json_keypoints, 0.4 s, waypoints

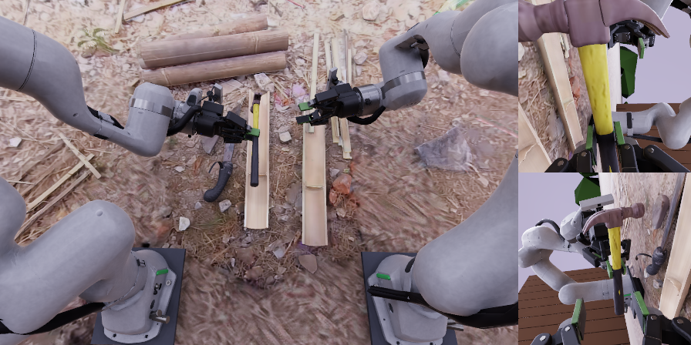R 446 -79 188, -25 97 0, 0 0 -100, 60. L 388 53 164, -17 -97 -18, 1 -18 98, 25. Camera -22 19 858, 39 2 -92, 2 -100 -2
{"right": {"points": [476.5, -195.0, 187.2, 446.4, -79.0, 227.7, 446.1, -78.8, 147.5]}, "left": {"points": [407.6, 169.6, 185.4, 387.9, 49.1, 186.5, 387.6, 57.3, 141.8]}}

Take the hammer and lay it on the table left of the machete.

{"right": {"points": [482.4, -222.3, 182.7, 451.5, -106.3, 222.5, 451.7, -106.5, 142.4]}, "left": {"points": [404.4, 219.6, 214.8, 385.5, 109.0, 171.2, 385.0, 117.9, 153.3]}}
